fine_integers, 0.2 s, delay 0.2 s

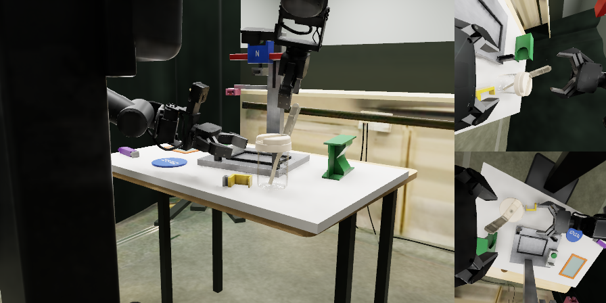R 230 -208 187, 14 24 -96, 90 37 22, 107. L 185 -109 76, 33 -91 -26, -94 -34 -3, 98. Camera -553 -718 276, 73 65 -21, 67 -75 0
22952,-20829,18739,-16944,-25837,-4389,10660,18489,-10887,7618,16779,-12117,13132,9803

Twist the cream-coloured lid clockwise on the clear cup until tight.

21728,-20434,17742,-15031,-27148,-3257,10660,17196,-15565,5868,16736,-12612,12174,9815
